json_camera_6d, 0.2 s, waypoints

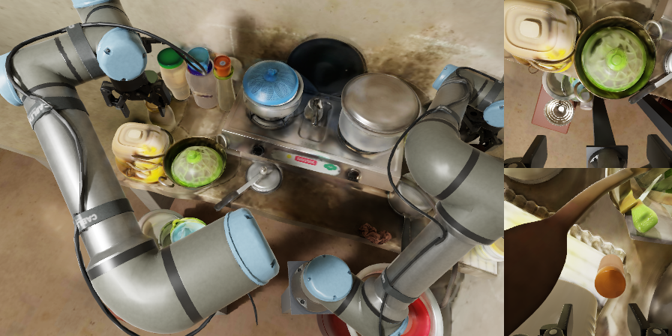R 771 -78 1051, 12 58 80, -11 -80 59, 52. L -273 -137 775, 1 52 85, 100 -2 1, 87. Camera 1046, -1 -47 -88
{"right": {"position": [0.771, -0.078, 1.051], "rotation": [-0.987, 0.157, 0.035, -0.106, -0.799, 0.593], "gripper": 0.052}, "left": {"position": [-0.273, -0.137, 0.775], "rotation": [-0.024, -0.854, 0.520, 1.000, -0.024, 0.006], "gripper": 0.087}}

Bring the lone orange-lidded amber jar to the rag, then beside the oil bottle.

{"right": {"position": [0.767, -0.073, 1.061], "rotation": [-0.986, 0.166, 0.035, -0.112, -0.793, 0.599], "gripper": 0.052}, "left": {"position": [-0.273, -0.137, 0.775], "rotation": [-0.024, -0.854, 0.519, 1.000, -0.025, 0.005], "gripper": 0.087}}
